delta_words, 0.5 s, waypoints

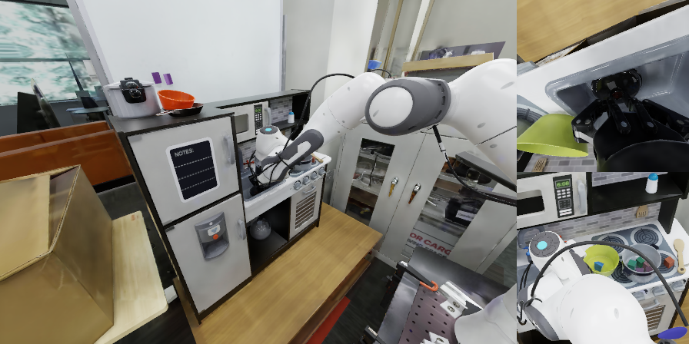R -12 514 790, -11 94 32, -94 0 -33, 29. Camera 479, -3 48 88, 100 5 0

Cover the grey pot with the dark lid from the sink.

R right 1 up 147 near 3 tipaway 0 close 29
